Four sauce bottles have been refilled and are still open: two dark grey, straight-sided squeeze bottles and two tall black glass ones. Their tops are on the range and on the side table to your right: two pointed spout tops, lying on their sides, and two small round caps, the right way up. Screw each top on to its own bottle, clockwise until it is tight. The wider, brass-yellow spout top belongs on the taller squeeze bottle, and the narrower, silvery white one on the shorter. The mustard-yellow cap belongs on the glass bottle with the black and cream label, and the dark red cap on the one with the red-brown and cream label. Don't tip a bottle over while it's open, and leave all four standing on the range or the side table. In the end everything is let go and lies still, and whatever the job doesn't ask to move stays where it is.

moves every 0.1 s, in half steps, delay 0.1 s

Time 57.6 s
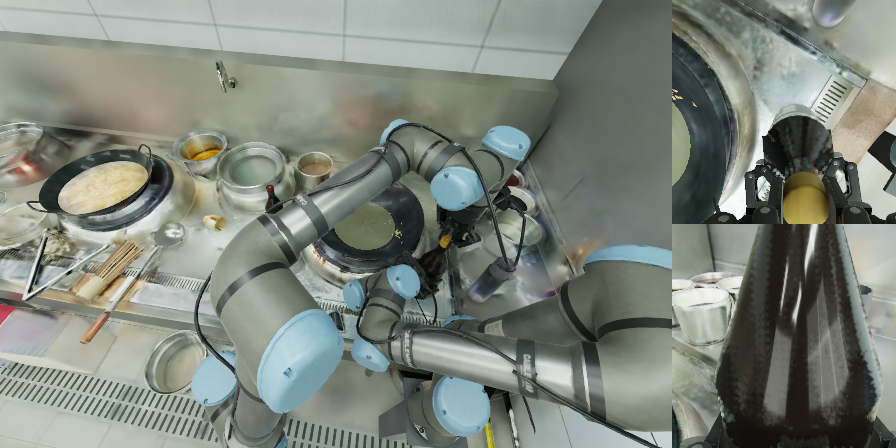C551 R574691360583534544547500412078 L571653358500600500539500408030

hold
hold
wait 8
L500500500500538498490
L500500500500576498490
L498500500500604500490
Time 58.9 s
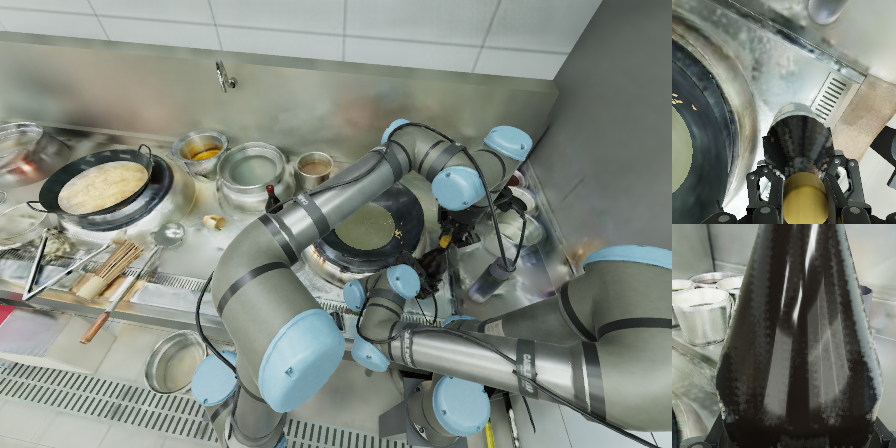C551 R574691360583534544547500412078 L571653358500600500527500404030

L498500500500602500490
L496500500500564500490
L496500502500526500490
L496500504
L496500504
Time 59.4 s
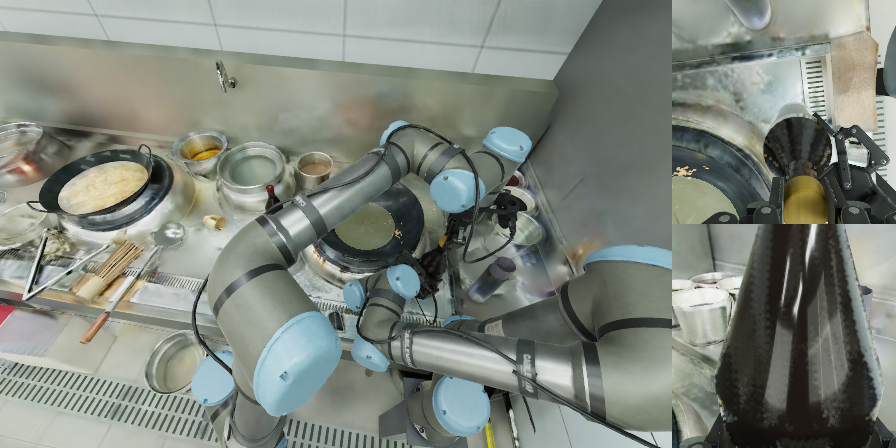C551 R574691360583534544547500412078 L571653358501600500474500403029

L496500504
L496500504
L496500504
L498502502
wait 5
L498500502500524500490
L498500502500548500490
L500500500500542500490
L500500500500518500490
hold
hold
